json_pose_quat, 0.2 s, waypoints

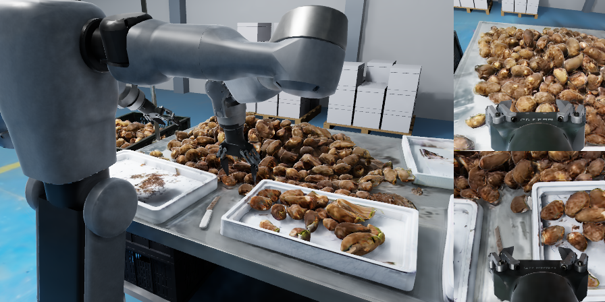R 290 -311 120, 26 -2 -97, -4 -100 1, 84. L 485 73 175, 76 -20 -62, -15 -98 14, 85. Camera -513 -703 530, 82 45 -35, 48 -88 0
{"right": {"position": [0.290, -0.311, 0.120], "rotation": [0.009, 0.991, -0.018, 0.132], "gripper": 0.084}, "left": {"position": [0.485, 0.073, 0.175], "rotation": [0.095, 0.899, -0.037, 0.425], "gripper": 0.085}}

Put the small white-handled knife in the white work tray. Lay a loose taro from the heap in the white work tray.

{"right": {"position": [0.280, -0.293, 0.117], "rotation": [0.010, 0.994, 0.027, 0.102], "gripper": 0.071}, "left": {"position": [0.499, 0.042, 0.176], "rotation": [0.098, 0.901, -0.031, 0.423], "gripper": 0.080}}
